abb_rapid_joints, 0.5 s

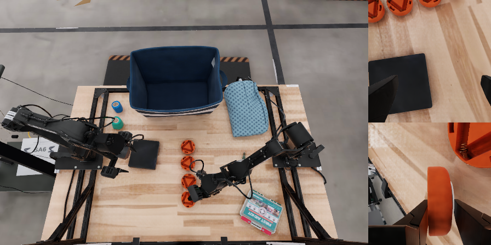R joints 24 113 54 18 0 90, -196 -19 47, -31 69 -65, 26 -60 -76, 24. L joints -16 55 48 -52 0 0, -68 228 180, -14 -50 -86, -96 28 0, 79. Camera -301 9 1037, 42 0 -91, -1 -100 -1
T_ROB_R: MoveAbsJ [24.4,112.6,54.3,17.7,-0.4,90.0], vmax, fine, tool0;
T_ROB_R: g_MoveTo 23.6;
T_ROB_L: MoveAbsJ [-16.1,54.7,48.3,-52.2,0.3,-0.1], vmax, fine, tool0;
T_ROB_L: g_MoveTo 78.7;

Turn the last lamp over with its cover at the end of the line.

T_ROB_R: MoveAbsJ [24.7,114.5,53.8,19.9,-0.1,90.7], vmax, fine, tool0;
T_ROB_R: g_MoveTo 13.7;
T_ROB_L: g_MoveTo 79.8;
